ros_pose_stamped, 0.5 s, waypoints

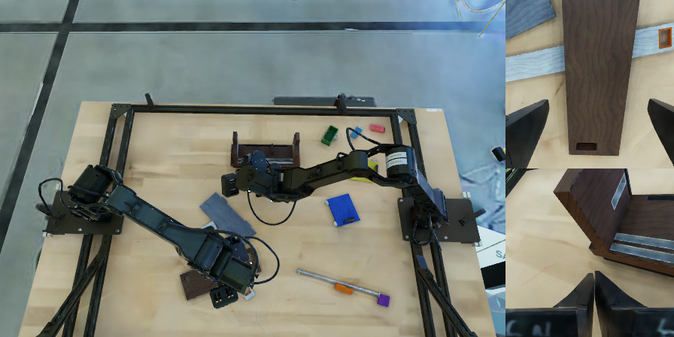R 123 68 40, 55 56 -62, 41 -83 -38, 0. L -165 113 74, 1 -2 -100, -92 -38 -1, 79. Camera -311 15 1023, 42 1 -91, 2 -100 0
right_pose: {position: {x: 0.1233, y: 0.0678, z: 0.0404}, orientation: {x: -0.892, y: -0.127, z: -0.344, w: 0.264}}
right_gripper: {position: 0.0000}
left_pose: {position: {x: -0.1653, y: 0.1126, z: 0.0743}, orientation: {x: 0.832, y: -0.555, z: 0.012, w: 0.005}}
left_gripper: {position: 0.0793}

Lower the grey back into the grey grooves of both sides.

right_pose: {position: {x: 0.1234, y: 0.0678, z: 0.0404}, orientation: {x: -0.892, y: -0.128, z: -0.343, w: 0.264}}
left_pose: {position: {x: -0.1636, y: 0.1090, z: 0.0184}, orientation: {x: 0.832, y: -0.555, z: 0.023, w: 0.012}}
left_gripper: {position: 0.0787}
